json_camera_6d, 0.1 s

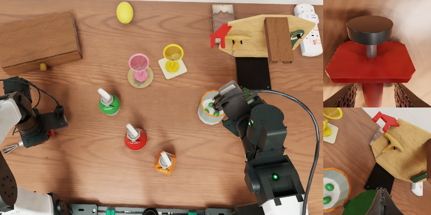R 193 -33 690, -2 -69 73, 70 -53 -48, 0. L -385 90 871, -16 39 91, 44 85 -29, 41. Camera 869, 0 -32 -95
{"right": {"position": [0.193, -0.033, 0.690], "rotation": [-0.713, -0.498, -0.494, 0.701, -0.531, -0.476], "gripper": 0.000}, "left": {"position": [-0.385, 0.090, 0.871], "rotation": [0.886, -0.349, 0.304, 0.436, 0.851, -0.294], "gripper": 0.041}}

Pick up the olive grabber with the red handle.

{"right": {"position": [0.193, -0.033, 0.690], "rotation": [-0.713, -0.497, -0.495, 0.701, -0.530, -0.477], "gripper": 0.000}, "left": {"position": [-0.385, 0.090, 0.871], "rotation": [0.887, -0.349, 0.303, 0.435, 0.851, -0.294], "gripper": 0.035}}
